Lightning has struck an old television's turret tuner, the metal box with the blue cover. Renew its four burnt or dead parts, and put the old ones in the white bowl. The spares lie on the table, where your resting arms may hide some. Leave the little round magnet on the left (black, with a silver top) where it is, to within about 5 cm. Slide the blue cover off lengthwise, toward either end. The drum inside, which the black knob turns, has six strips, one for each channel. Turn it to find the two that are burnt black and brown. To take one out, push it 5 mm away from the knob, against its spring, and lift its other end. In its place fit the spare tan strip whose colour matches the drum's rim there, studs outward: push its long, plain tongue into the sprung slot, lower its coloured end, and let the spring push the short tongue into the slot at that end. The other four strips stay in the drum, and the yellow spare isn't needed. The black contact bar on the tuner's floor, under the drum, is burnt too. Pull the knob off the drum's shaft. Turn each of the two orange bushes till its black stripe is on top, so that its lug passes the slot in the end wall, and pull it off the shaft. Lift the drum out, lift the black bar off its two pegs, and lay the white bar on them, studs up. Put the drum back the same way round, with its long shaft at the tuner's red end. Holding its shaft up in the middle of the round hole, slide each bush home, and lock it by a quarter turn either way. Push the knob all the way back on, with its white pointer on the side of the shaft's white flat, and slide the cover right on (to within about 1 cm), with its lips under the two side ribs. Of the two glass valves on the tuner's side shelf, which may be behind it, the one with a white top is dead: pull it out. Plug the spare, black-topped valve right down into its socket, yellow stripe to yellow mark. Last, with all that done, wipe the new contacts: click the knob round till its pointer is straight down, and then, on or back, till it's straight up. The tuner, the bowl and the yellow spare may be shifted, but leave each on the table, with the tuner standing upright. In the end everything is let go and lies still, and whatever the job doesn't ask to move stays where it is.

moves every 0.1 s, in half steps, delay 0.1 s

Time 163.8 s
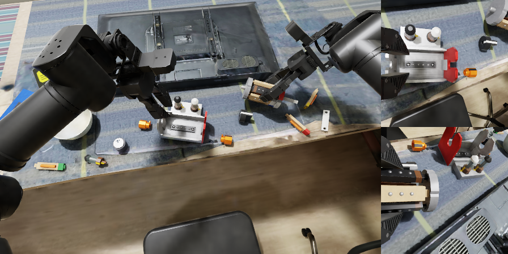C567 R561659349440576475526548584070e613587282 L485641322536593496487501401030e414589257

R505528505 L550570494499500492500
R496516501 L534582492497500493500
R494514501 L526580492497500493500
R496506501500500502514 L515560494
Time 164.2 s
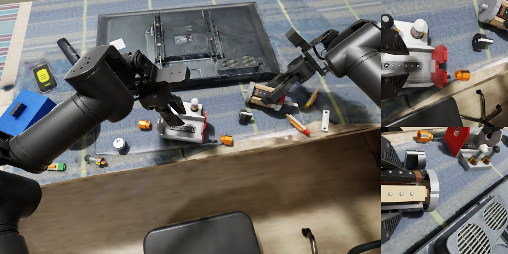C567 R564665349440576474526550583070e609591284 L494654322541591496488502401030e417597258

R496502501500500502510 L511540494
R496502499500500500508 L506516499e506520499
L502508498e504516499
R500476512 L504500499
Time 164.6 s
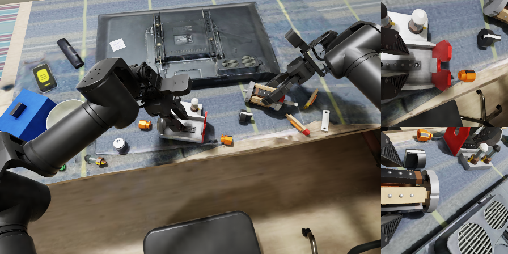C567 R564666350440575474526550583079e608591284 L495661321542591495487501401030e419602257

R506456523
R505446531
R505448531
R503468521
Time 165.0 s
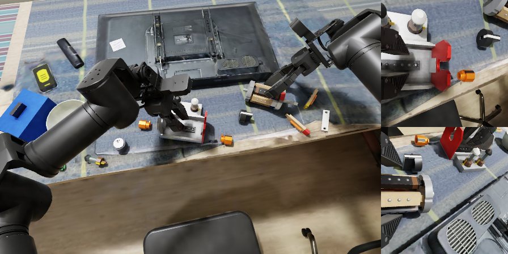C567 R565657354439575473526550582079e605588286 L495661321542591495488501401030e419602257

R501490508
R500500500
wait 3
L502518498
L505534497498502502500
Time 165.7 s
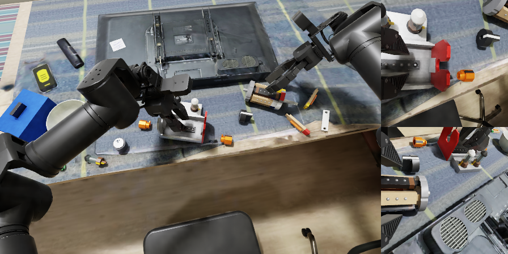C567 R565655355439575474526550583079e603587287 L496662321542591496488501401030e419603257

L503534496
L500524498
L498518500
L500518500
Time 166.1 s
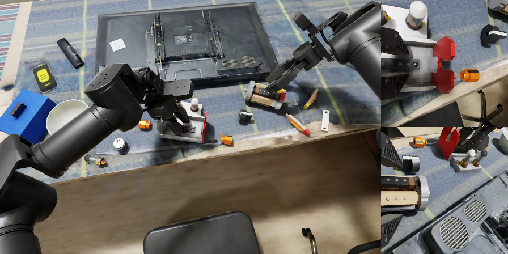C567 R565655355439575474526550583079e603587287 L496667321542591494487500401030e420605257

L500512500500500500469
L498504500500500500469
L498502500500500500479
L498502500500500500481
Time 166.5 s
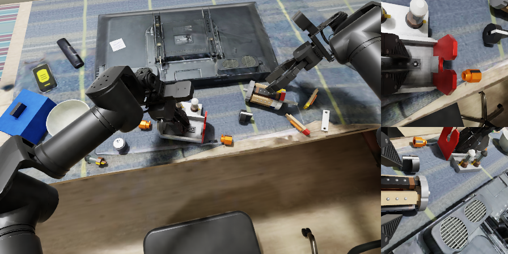C567 R565655355439575474526550583079e603587287 L496669321542591494487500401019e420605257

L498502500500500500481
L498502500500500500481
R502462498502498500500 L498494500
R507426497502494498500 L498486500
R529438487512472492494 L500480500
R545472473519454485494 L500478502
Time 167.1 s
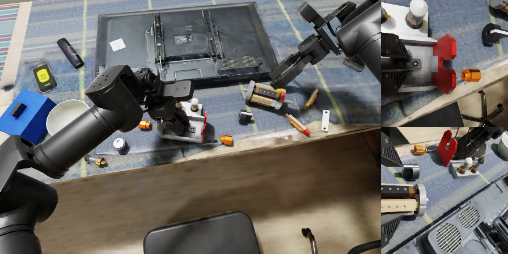C567 R567647354442576472522548585078e606583286 L496667320542591494487499401019e420604257

R559494463520446479489 L500454502
R562498460520442479492 L500428502
R560500459522440479489 L501416506
R562502460522442479492e548472468 L499418506e499476506
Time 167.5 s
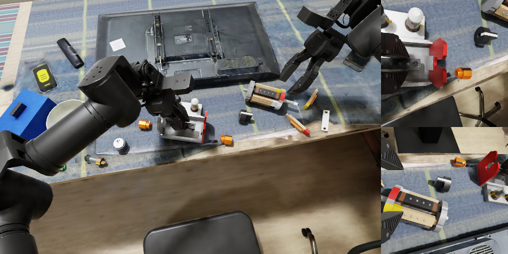C567 R578645347467588466491533594068e614579282 L496657320541591493487499401019e419601258

R562500460520442479488e549472464 L495422503e497478504
R565498460520442477491 L497424504
R561498462522440479488 L463446504506496499490
R559498461521440481492 L428470506508494499490
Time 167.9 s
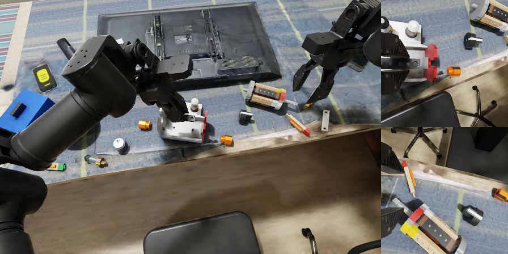C567 R591646339496596472456523587056e624575274 L494643320542591494487500401019e418596258

R559500461521442481489 L410486505506492501490
R559500461522442479492 L413488502506494501490
R559498461520442479488 L407490501506494499490
R557498461519440481491 L405490500506492499490
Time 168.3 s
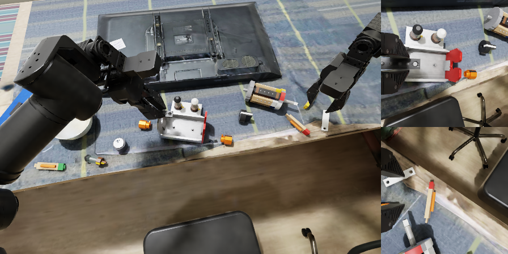C567 R604646331519598492425520563044e634575262 L476640321541591501492505400019e407594250

R555504465519444481488 L396494501508492499490
R553510464519448483492 L388496501508492499490
R530552477512468490495 L380498502508490501490
R514588488505488495500 L378498502508490501490
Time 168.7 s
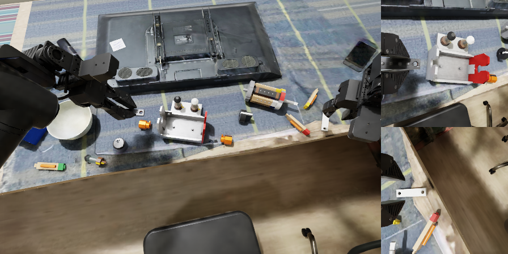C567 R615648325530594515409524534033e642577250 L454639321541591508498510401019e398593239

R506564489 L380502504508490499490
R506522491 L380504504506488499490
L390510502506490499490
L398516503508492499490e491514472
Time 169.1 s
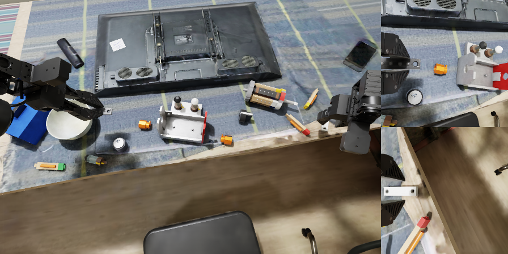C567 R616658323531593517408525531032e643579248 L429640322540590516504516401019e392593230

L402522502506490499490e493516479
L407524501506490499490
L415520502506492501490
L423518501504492501490
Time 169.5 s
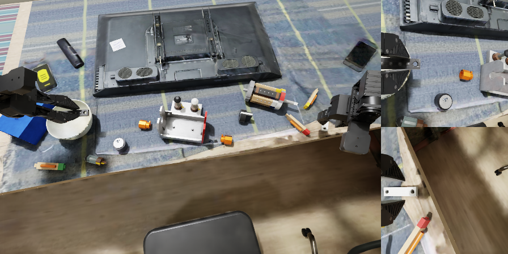C567 R616658323532593517408525531032e643579248 L410644322539589523509521403019e390595225

L447512501502494500490
L467508503
L488502502
L496498501
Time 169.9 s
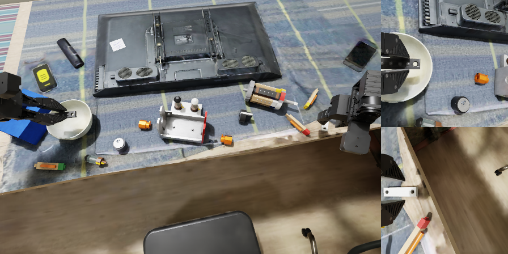C567 R617658323532593517408525531032e643579248 L400647322538589525512522403019e390595225

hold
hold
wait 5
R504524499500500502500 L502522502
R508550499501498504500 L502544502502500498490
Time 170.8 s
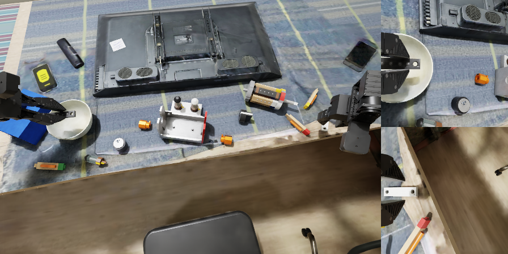C567 R616659324531593518408525531032e643579248 L400647323538589526512523403019e390595226

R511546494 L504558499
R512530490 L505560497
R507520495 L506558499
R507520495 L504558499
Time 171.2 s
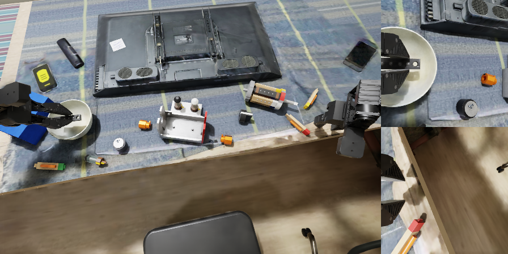C567 R618666324530594518407523530032e643580248 L400656323538588527513524404019e391598226

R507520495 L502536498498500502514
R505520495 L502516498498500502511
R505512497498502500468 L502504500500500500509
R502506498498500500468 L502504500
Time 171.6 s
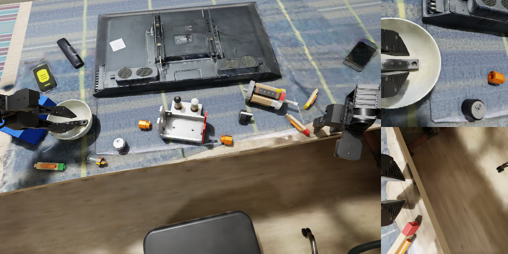C567 R619669323530594518408524530022e643580248 L400662323538589526512523404028e392600227

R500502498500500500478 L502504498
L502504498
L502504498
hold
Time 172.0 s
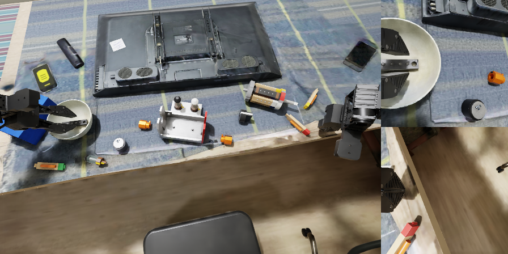C567 R619669323530594518407524530000e643580248 L400662323538589527512524404029e392600226

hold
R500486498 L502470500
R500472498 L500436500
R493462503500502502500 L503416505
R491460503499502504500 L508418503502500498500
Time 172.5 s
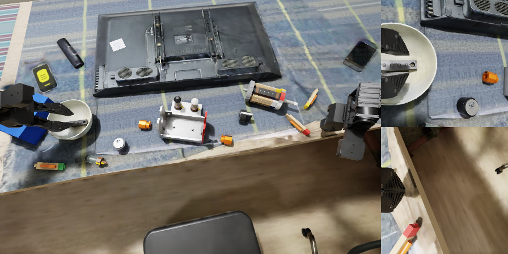C567 R619666322530594517408524530000e643580248 L401655322538589526512522403029e391598226

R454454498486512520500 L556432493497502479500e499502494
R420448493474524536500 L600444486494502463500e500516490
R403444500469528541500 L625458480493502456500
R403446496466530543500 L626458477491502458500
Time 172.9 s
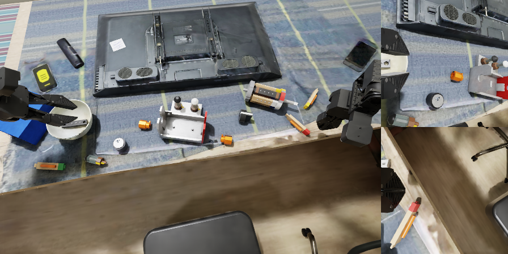C567 R607657320513599500409512539000e641578252 L415641321555580523516517403029e390598224

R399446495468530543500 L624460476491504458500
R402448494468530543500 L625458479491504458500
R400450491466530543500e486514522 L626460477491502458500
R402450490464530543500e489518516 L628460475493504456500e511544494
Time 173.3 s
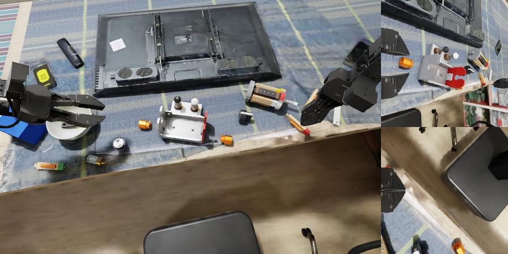C567 R585646318477594476419495558000e637578259 L442631316578560518518505402029e391601222

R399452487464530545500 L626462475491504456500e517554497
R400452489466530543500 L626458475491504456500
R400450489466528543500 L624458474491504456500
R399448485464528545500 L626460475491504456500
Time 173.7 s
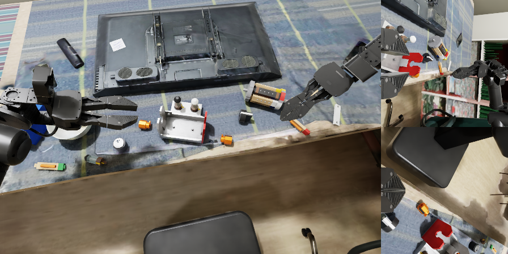C567 R563634316441572464438488577000e636580261 L468622312594532513516493402029e394610221

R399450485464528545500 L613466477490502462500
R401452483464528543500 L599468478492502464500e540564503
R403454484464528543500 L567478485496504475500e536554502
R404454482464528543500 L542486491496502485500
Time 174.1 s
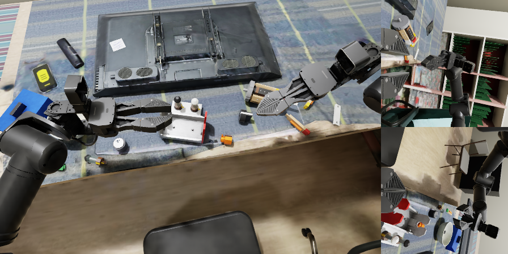C567 R541622314414538466461492592000e636583260 L490615308599506511511484402029e399620222

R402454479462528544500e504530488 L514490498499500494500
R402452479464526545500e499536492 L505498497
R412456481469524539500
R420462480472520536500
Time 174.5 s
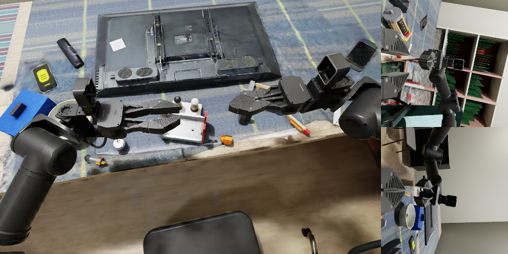C567 R521612312402501482482507598000e637588258 L494614307599502510510482402029e402624222

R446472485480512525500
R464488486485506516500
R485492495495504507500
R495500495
